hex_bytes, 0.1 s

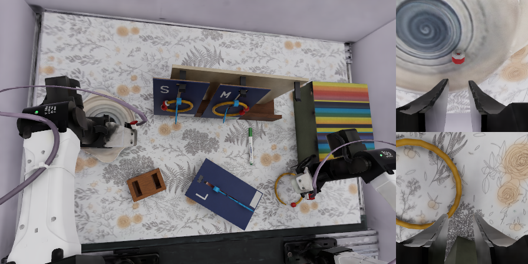R 450 647 -47, -41 88 -23, -43 3 90, 26. L -186 638 63, 10 99 1, 0 1 -100, 21. Camera 702, 19 97 12, 98 -19 0

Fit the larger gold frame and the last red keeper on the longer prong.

800800800800800800B698068008157FF802810C37
